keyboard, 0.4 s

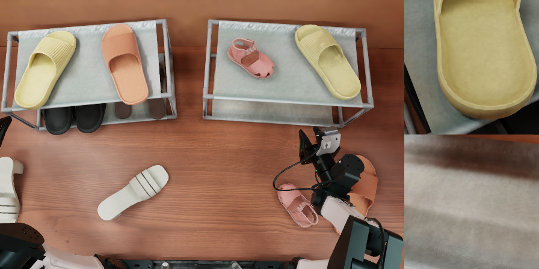R 325 863 256, -19 32 93, 98 4 19, 45. L -525 687 253, 33 47 82, 93 0 -37, 93. Camera 969, 0 96 28, 100 0 0

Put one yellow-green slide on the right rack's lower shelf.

R> d47 r6 s2 i2 q1 L> f1
